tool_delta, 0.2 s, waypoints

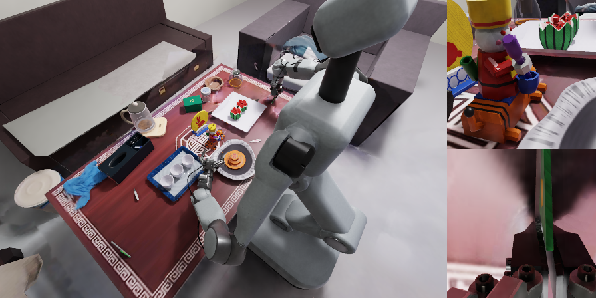R 402 1023 1175, 14 97 22, -87 1 49, 6. L -54 927 617, 18 8 98, 98 0 -18, 96. Camera 1035, 0 83 56, 100 0 0

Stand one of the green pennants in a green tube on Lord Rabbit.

R497501481500500500494 L502497503499499501501
